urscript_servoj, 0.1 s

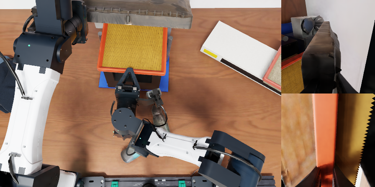R joints 64 103 53 51 68 90, 329 57 248, 100 -8 1, 1 1 -100, 14. L joints -11 92 106 -49 -5 -94, 444 187 381, 82 -5 -57, 57 -4 82, 20. Camera 20 31 898, 35 -1 -94, -1 -100 1
servoj([1.1101, 1.7966, 0.9332, 0.8838, 1.1807, 1.5624]) # right
rq_move(218) # right
servoj([-0.1994, 1.5988, 1.8518, -0.8592, -0.0946, -1.6325]) # left
rq_move(203) # left

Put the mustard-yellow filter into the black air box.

servoj([1.0835, 1.8193, 0.9446, 0.8965, 1.1491, 1.5637]) # right
rq_move(255) # right
servoj([-0.1939, 1.5943, 1.8341, -0.8505, -0.0793, -1.6272]) # left
rq_move(217) # left
